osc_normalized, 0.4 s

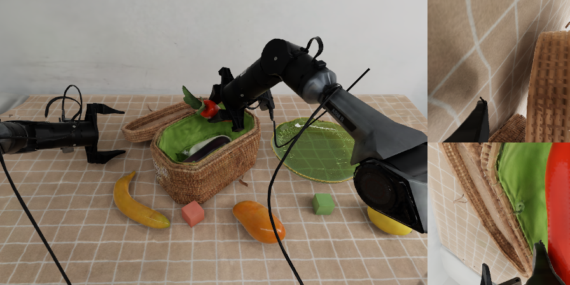R 522 23 149, 35 55 -76, -83 -20 -52, 34. L 550 272 63, 63 -61 -47, 57 -4 82, 97. Camera 15 27 516, 74 -1 -67, 0 -100 1

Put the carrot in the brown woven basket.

[0.004, -0.004, -0.076, -0.018, 0.022, 0.001, 1.00, 0.000, 0.000, 0.000, 0.000, 0.000, 0.000, -0.96]
